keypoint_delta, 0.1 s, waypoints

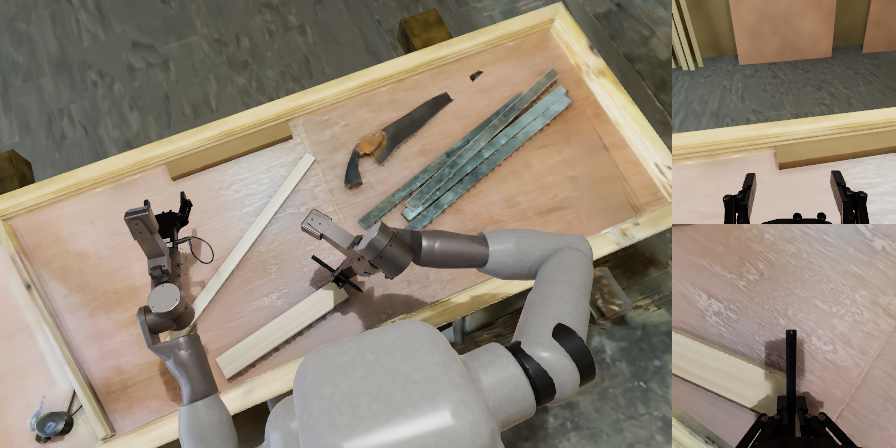R 5 1040 250, -33 94 5, 56 15 81, 8. L -369 956 388, -21 27 94, 97 -3 23, 70. Camera 1124, 0 94 33, 100 0 0

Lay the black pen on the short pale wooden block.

R446507451514505494493500486
